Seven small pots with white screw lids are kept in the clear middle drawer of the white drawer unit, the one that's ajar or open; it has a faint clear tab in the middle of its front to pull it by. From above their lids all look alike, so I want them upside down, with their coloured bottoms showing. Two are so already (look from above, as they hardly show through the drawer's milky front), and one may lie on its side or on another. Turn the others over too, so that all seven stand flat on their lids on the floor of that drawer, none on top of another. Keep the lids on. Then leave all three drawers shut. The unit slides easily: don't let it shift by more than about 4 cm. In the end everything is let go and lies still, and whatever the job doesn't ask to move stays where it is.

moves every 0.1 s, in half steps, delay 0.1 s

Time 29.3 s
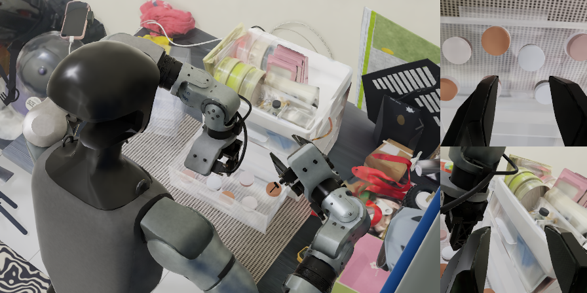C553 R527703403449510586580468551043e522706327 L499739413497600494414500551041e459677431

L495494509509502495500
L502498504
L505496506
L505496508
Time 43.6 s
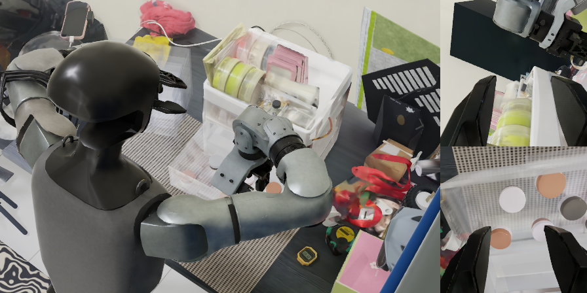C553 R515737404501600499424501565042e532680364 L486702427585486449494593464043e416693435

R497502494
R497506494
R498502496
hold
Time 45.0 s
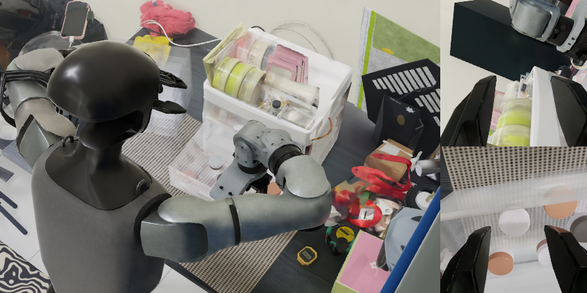C553 R514747402497600497425500566043e532683364 L486702427585486449494593464043e416693435

R508538503
R506524501
R504506504
R502496504
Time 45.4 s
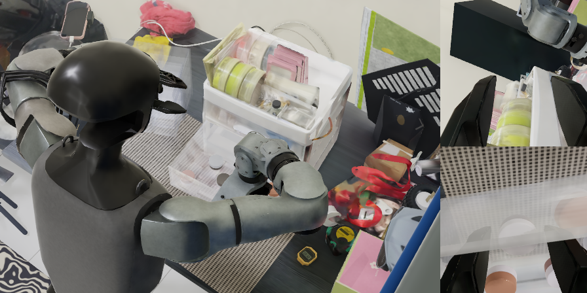C553 R515753402498600498425500567043e532687365 L486702427585486449494593464043e416693435

R500496504
R500496504
R500498504
R500498502
R500498504502498498475
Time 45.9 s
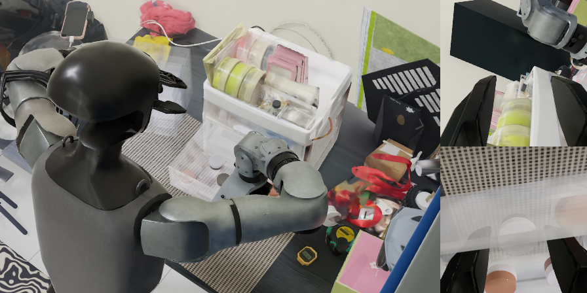C553 R515753403499600498425500567043e532687365 L486702427585486449494593464043e416693435

R500496502502498498475
R500498502502498498485
R502498502502498498490
R504498502500500498490
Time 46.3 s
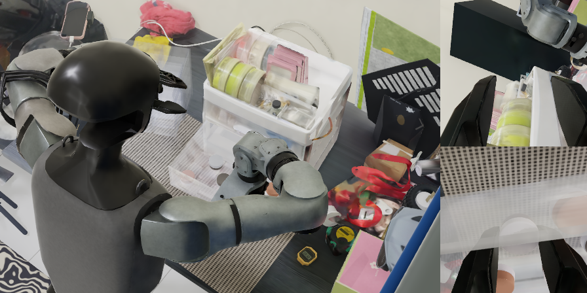C553 R515753403499600499425500566029e532687365 L486702427585486449494593464043e416693435

R502500502500500500490
R500490502
R498482502
R496456502
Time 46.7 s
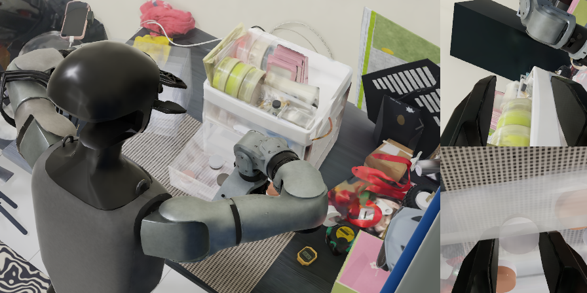C553 R515752403500600499425501566029e532686365 L486702427585486449494593464043e416693435

R492436501499502506490
R479416506496512521490
R463408512494522537490
R446402524492532555490
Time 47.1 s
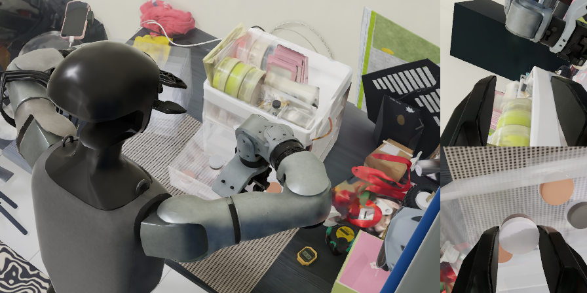C553 R514741404495600498427498569029e532681364 L486702427585486449494593464043e416693435

R441398531491540565490
R443414532490544572490
R449430530490546574490
R460452525490546576490
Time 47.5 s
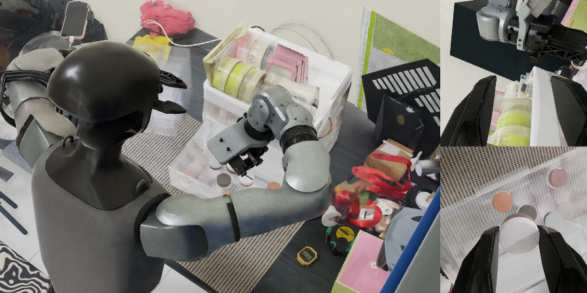C553 R506726408461592497449481584029e532678365 L486702427585486449494593464043e416693435

R468466522490548574490
R474472521492548573490
R476472523494548571490
R478472523494548571490
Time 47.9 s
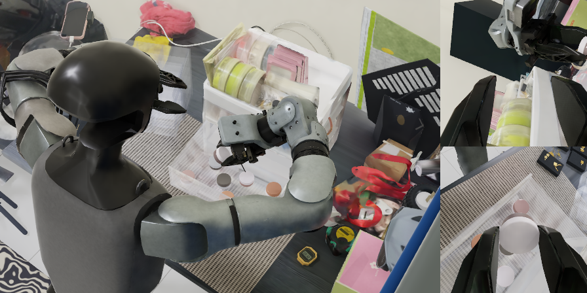C553 R500722411427568507484474595029e533683362 L486702427585486449494593464043e416693435

R479470525494548571490
R481470524494548571490 L501510494506500501500
R481470524494546571490 L505520489512500501500
R482470522494544569490 L507544473528498501500
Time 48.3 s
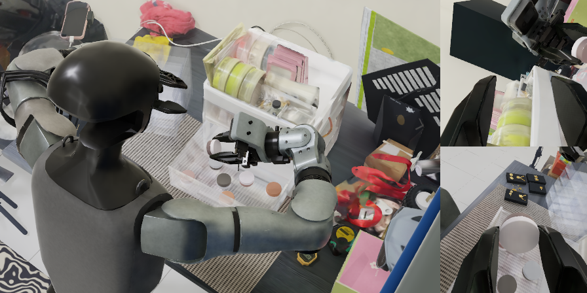C553 R496719414410535528522481596029e533690357 L487702427585487449494594466043e415694435

R484470522493544567490 L510564463542498499500
R488474517496534553490 L508558463542498499500
R493478513496526539490 L507544473534498498500
R497484508500514520490 L502524486518500498500
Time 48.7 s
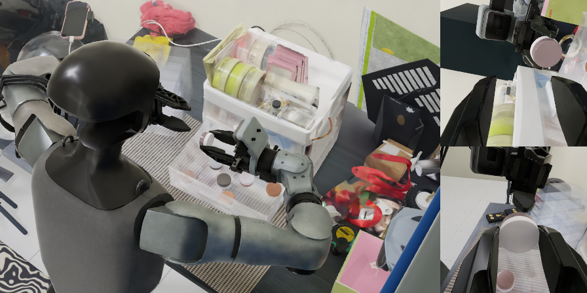C553 R494716417412506548548498588029e533695353 L488711422586497448494599485043e413696434

R498488504501506510490 L501514494508500499500
R502492504 L500506498
R502494502 L498504498
R502496502 L498504498
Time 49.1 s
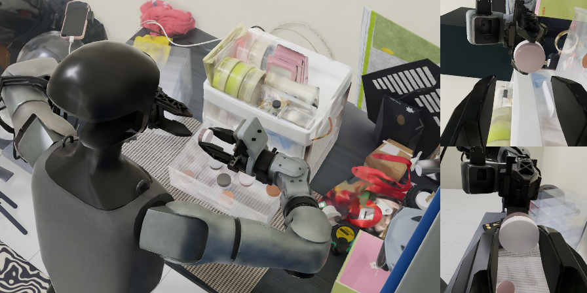C553 R493715417414501551551501586029e532696352 L489713421586500448495600491043e413696434

R500496502 L498504498
L498504496
L498502498
hold
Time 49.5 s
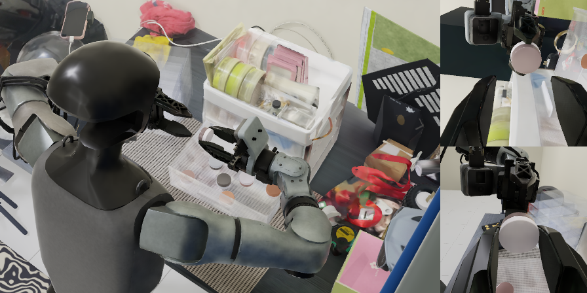C553 R493715418414500551551501586029e532696352 L489713420586500448495599491043e413696434

hold
hold
L509500489
L520500480
L535500470
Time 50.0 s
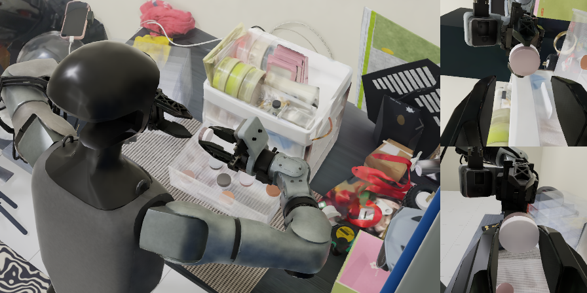C553 R493714418414500551551501586029e532696352 L489714420586500448495600492043e413696434

L545502467
L537502474
L527498485
L512496497
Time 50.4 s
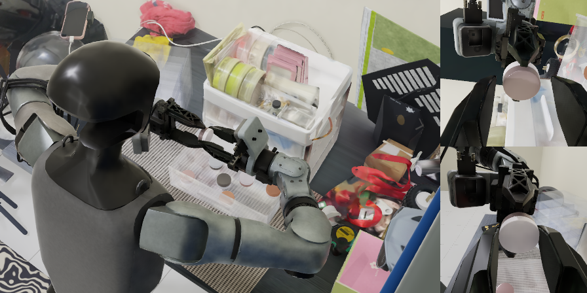C553 R493714418414500551551501586029e532696352 L495715415586500448494599491043e415699434

L504496502
L500496504
L502496502
L502496500502502500475
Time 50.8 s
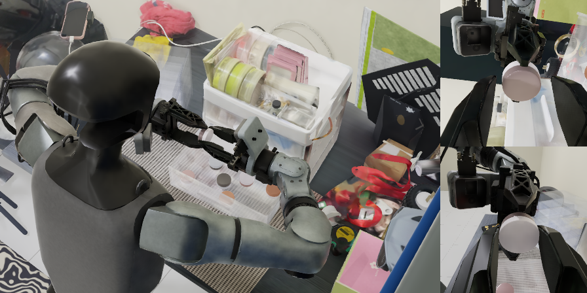C553 R493714418414500551551501586029e532696352 L496715415586500449494599490043e416699434

L502496500502502500475
L502496500502500500484
L502500500500500502490
L502500500500500502490
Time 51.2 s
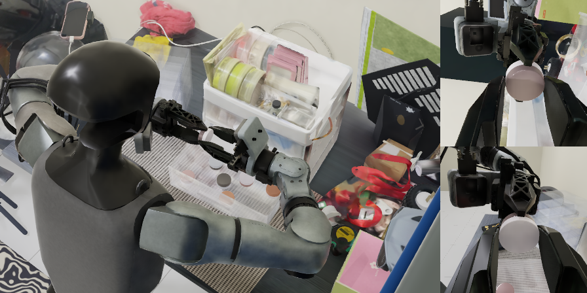C553 R493715418414500551551501586029e532696352 L496714415586500449495599491028e416699434

L502500500500500500490
R500498500500500500516
R502498498500500500516
R508500495500500500511
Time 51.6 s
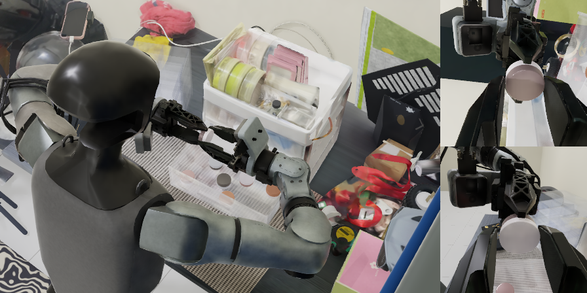C553 R493714418414500551551501586037e532696352 L496714415586501449494599491028e416699434

R515500492
R534496476504504498500 L508500497505500506490
R548494464507508493500 L513502492509502513490
R558480445520518484500 L530506483522502532490
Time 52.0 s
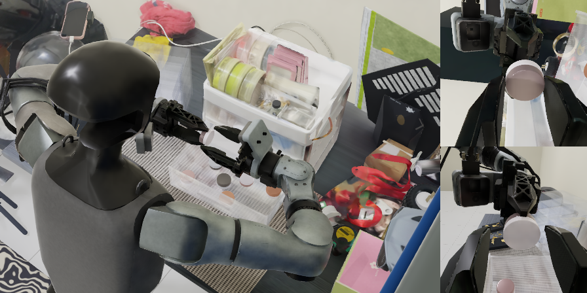C553 R497714415415500552552500585043e532695349 L497715415586503449492599493028e417698435

R555466436534524476500 L542510477531504547490
R566452444545532469500 L551514472537502560490
R574444462553534466500 L553520470538502566490
R593442486554536462500 L553524470538500568490e594484514
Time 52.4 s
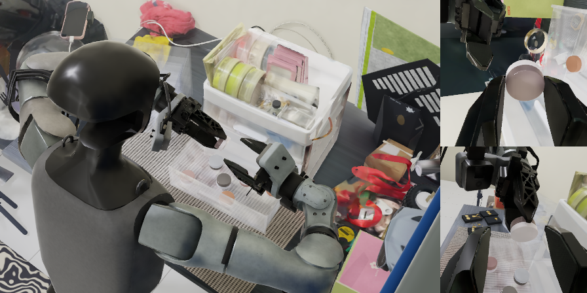C553 R508709405424500566564477574043e532690338 L505716411579537451466593515028e424693437

R607446500552538460500 L551526474540500570490e615480505
R612450510550540462500e498526502 L548526481542498568490
R612454510546540465500e497536510 L545526493546496567490
R589464504535532472500 L527554503546496569490
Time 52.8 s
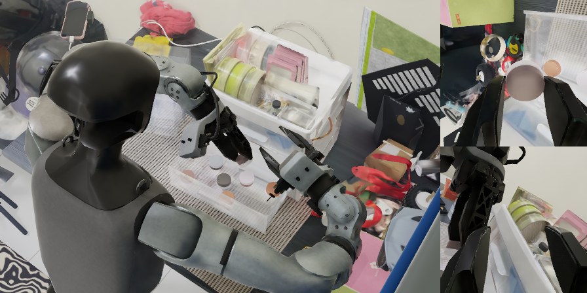C553 R525700406439491579569444546043e532690336 L514720404555575463435566538028e444689437

R566472501524524477500 L513570511546496567490
R536488498511512489500 L500582520546496565490
R520494500504506496500 L498582520545496561490
R510500499 L496562523535496546490
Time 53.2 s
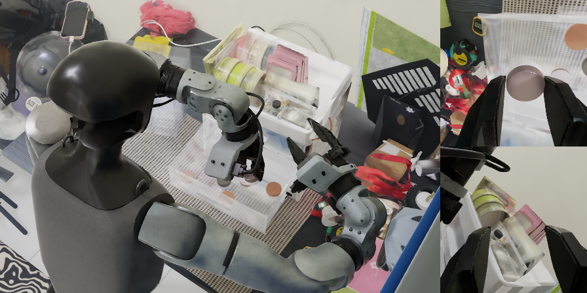C553 R534696407448486584566431530043e531694338 L516733402519597486418524552028e463685428

R506500499 L499542524526496533490
R508502499 L498518522516496516490
R506502499 L502504514509498505490
R506502499 L501496512
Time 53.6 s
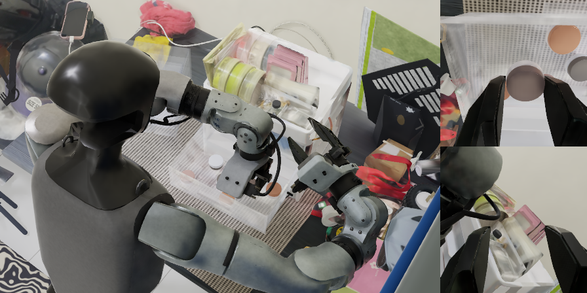C553 R535696407448486584566431529043e531694339 L515740404500600498415501553028e471687420

L503496508
L503496506
L503494506
L502496504
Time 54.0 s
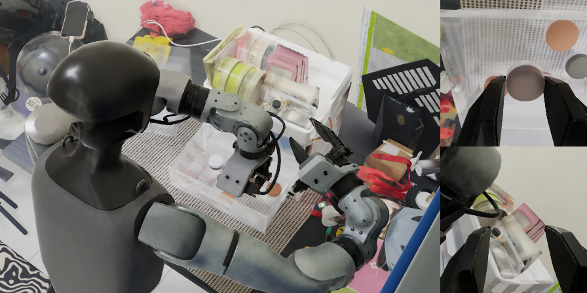C553 R535696407448486584566431529043e532694339 L515740405500600499415501552028e471687420

hold
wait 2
L498512498
L498524496
L496544496
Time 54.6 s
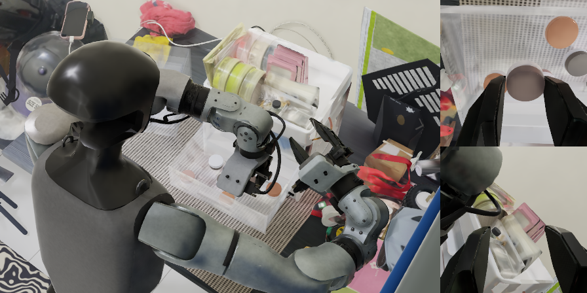C553 R535696407448486585566431529043e532694339 L516740405501600501415500552028e471687420

L495562494
L496562496
L498556500
L498538500
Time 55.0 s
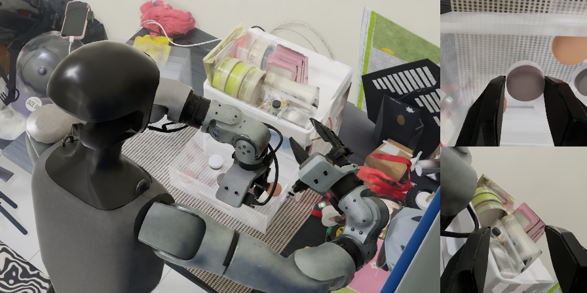C553 R535696407448486585566431529043e532694339 L515749405501600501415500552028e471691419

L498526498
L498512498
L498506498
L498506498498500502514
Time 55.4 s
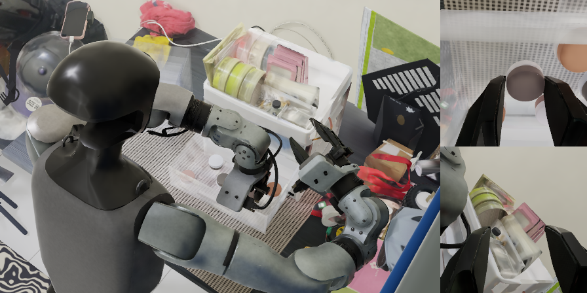C553 R535696407448486585566431529043e532694339 L516752405501600501415500552028e471693418

L496506496498500502510
L497506494498500502507
L495506494e502494498
L496504496
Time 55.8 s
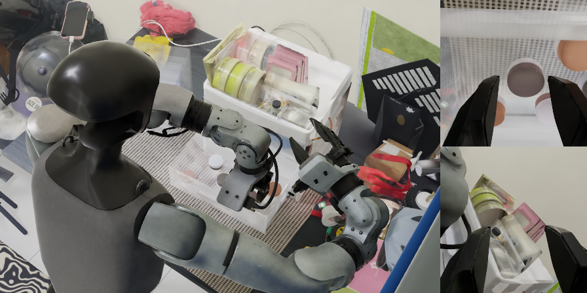C553 R535696407448486585566431529043e532694339 L516752405501600502415500552038e471693417

L498502496
L500492500
L502484502
L500464502
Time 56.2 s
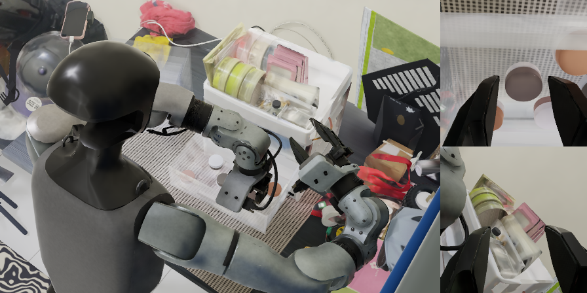C553 R535696407448486585566431529043e532694339 L515752405500600501414500552038e471692418

L498448504500502500500
L484444520500510498500
L471450531500518498500
L450462554502530496500
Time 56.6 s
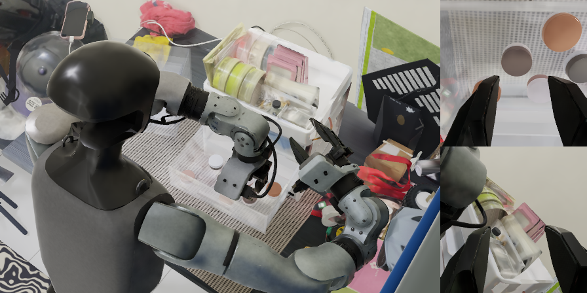C553 R535696407448486585566431529043e532694339 L514745409501600502415500553038e469687421

L438472559504540496500
L433478568506544495504
L435480566508546495500
L451484550506536497500
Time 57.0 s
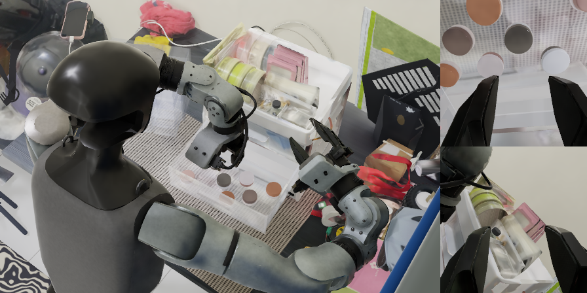C553 R535696407448486585566431529043e532694339 L503740421504600503427501568040e459683431

L466490534504526498500
L485494512502516500500
L493496507500506500500
hold
